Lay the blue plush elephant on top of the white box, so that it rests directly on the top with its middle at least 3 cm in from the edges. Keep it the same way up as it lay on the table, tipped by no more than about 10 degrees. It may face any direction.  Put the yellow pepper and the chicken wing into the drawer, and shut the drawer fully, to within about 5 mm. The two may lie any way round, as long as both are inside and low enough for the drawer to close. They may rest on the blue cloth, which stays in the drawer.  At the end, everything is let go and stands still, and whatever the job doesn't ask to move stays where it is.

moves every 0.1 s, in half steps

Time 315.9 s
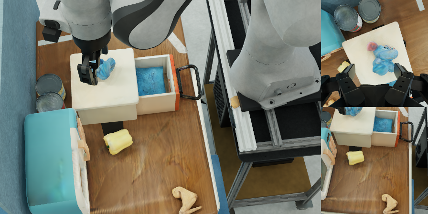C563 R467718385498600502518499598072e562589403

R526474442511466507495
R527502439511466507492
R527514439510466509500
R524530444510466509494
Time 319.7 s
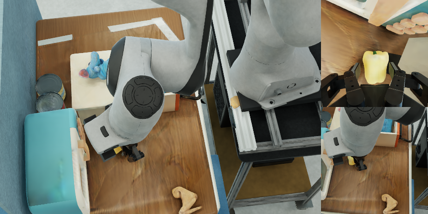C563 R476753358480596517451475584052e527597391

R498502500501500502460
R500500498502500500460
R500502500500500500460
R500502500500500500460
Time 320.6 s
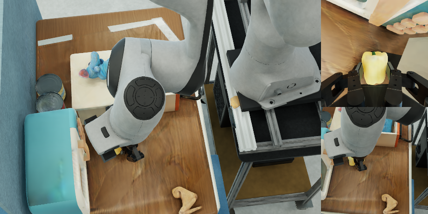C563 R477752357480596518452475584043e530596390

R530436495502504499490
R538412497507508498490
R546402513511512496490
R550404524512514495490
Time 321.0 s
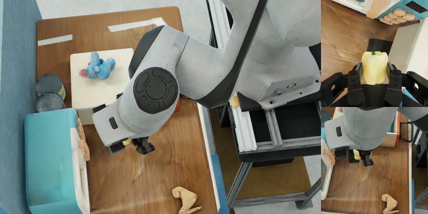C563 R485735358483596524458471586043e554590393

R546416550512516495490
R539426567512516495490
R529454575511514496490
R521474569509512496490
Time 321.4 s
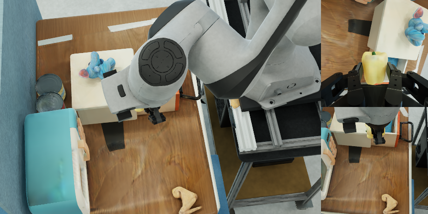C563 R493722372490593534467465587043e577591400

R515486565509510498490
R508496570509510498490
R508506572510508500490
R505514565508508500490
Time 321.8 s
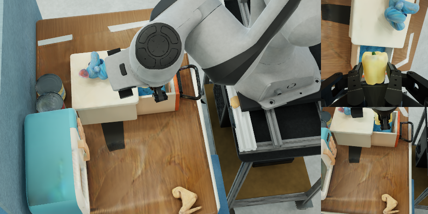C563 R495723386495591541472459587043e582592401

R501506539504506501490
R497512528504504501490
R498518524506504501490
R498524526506504501490
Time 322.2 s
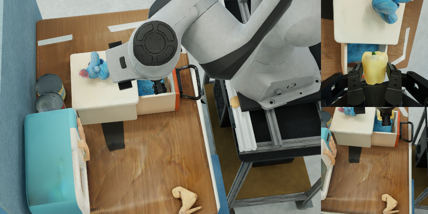C563 R496726392498590544476456587043e579591400

R494518517504504501490e468494495
R496512516e475496500
R497510514502502500490
R497510512
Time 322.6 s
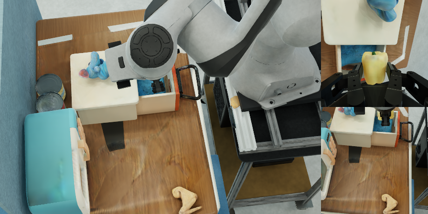C563 R495729395499589546477455586043e574590399

R497510512504502501490
R497510512
R496508509
R497502505
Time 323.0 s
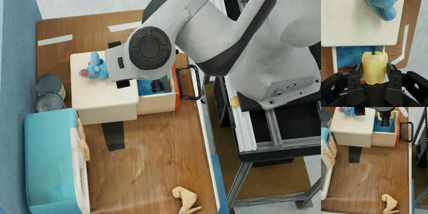C563 R495731397499588547478454586043e571590398

R499500504
hold
hold
hold
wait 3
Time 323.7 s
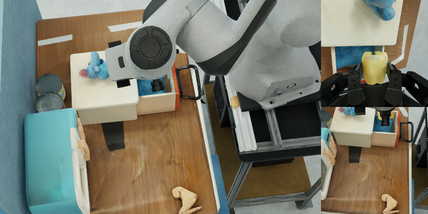C563 R495731397499588547478453586043e571590398

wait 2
R500514502
R499524504
R499524504
R498518501
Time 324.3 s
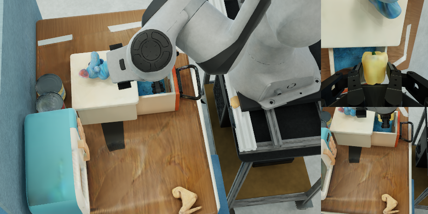C563 R495735398499588547478454586043e566589396

R496512501
R500518500
R498516501
R498512501
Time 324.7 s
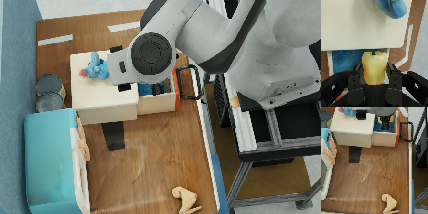C563 R495737398499588547478453586043e562589396

R498512501
R500512500
R498508500500502500514
R498502500500500500508
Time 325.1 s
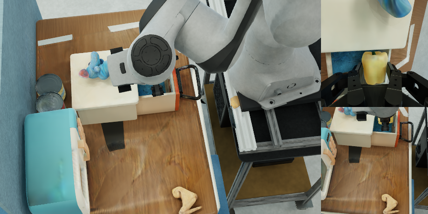C563 R495739399499588547479453586043e559589396

R498500500500500500508
hold
hold
hold
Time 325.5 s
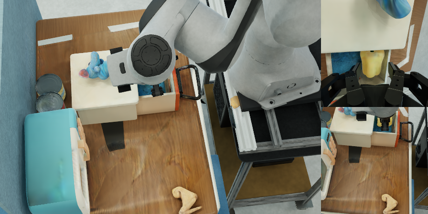C563 R495739399499588547479453586051e560589396

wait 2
R505488489
R509474478
R513462456496504499500
R518464443492510498500
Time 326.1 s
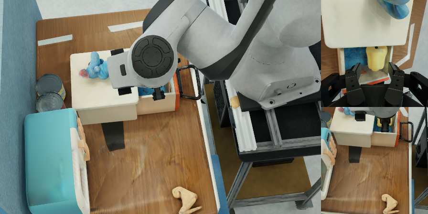C563 R497734392500589545481456588051e567589397

R516474448490510498500
R513482446486512497500
R513490437481518495500
R510492441482516496500
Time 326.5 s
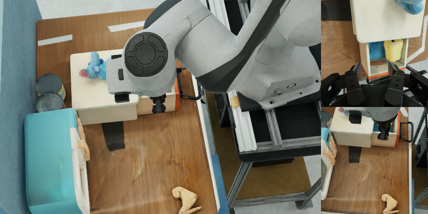C563 R499731381505593536490465593051e571590398

R508498440485516494500
R511504437483520494500
R509504438483518494500
R508506440485518494500
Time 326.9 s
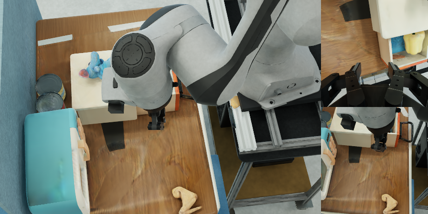C563 R501731367513597522503478597051e566589398

R510510434483520492500
R507512438483516492500
R504512439485518492500
R509514438484520490500
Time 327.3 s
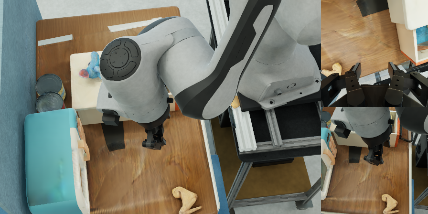C563 R502733354521597508517488598051e559589396

R509516438486516490500
R506520442486516490500
R506520442486520490500
R508520442486518490500
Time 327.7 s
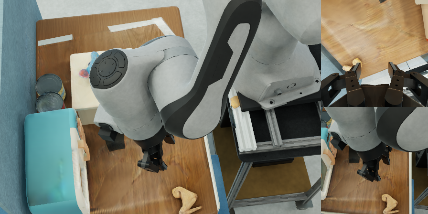C563 R504738342528596495530496595051e551590391

R504510468491508494500
R503510478
R505514479499502498500
R507520471497504497500
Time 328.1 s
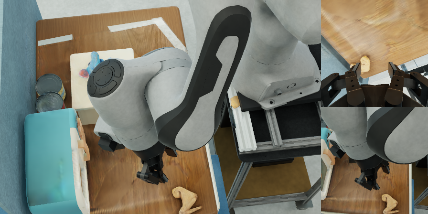C563 R505740336531595491533498594051e546591388

R503518478
R502510484498502500500
R504506484
R504508484498502500500
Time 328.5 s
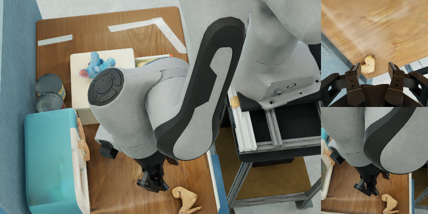C563 R505743333531594489535499594051e543593386

R503508486
R503508488499502498500
R503506488
R502504492
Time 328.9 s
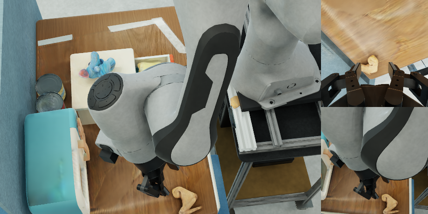C563 R505744331532594488536499593051e541593385

R503502497
hold
hold
R508518494498496501500
R513532491498492500500
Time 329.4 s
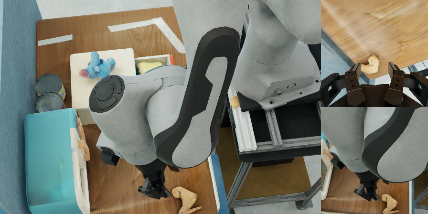C563 R506746330532594488534500594051e539594384

R512532493
R505522495
R503516495
R509520496
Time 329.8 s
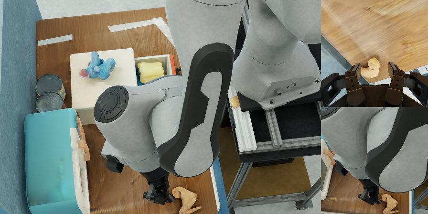C563 R508751330533594488533500594051e535596381

R507520498
R503512497
R503510497
R505512495
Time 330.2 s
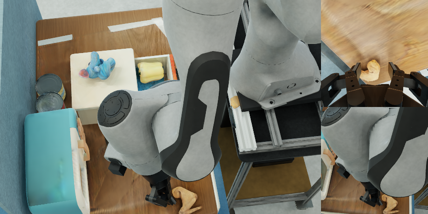C563 R509754329533594488533500594051e533598379

R505514497
R503508497
R500502498500498502460
R500500498500498502460
